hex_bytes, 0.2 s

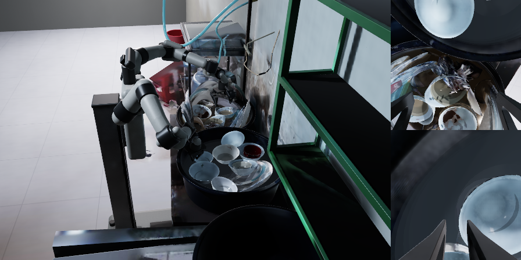R -5 1189 1467, -6 98 18, 83 -5 56, 23. L 158 1004 1738, 2 100 -9, -91 -1 -40, 89. Camera 1352, 0 56 83, 100 0 0

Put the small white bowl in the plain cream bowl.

80B7FC8997F97FC7FFBD0800800800800800800007
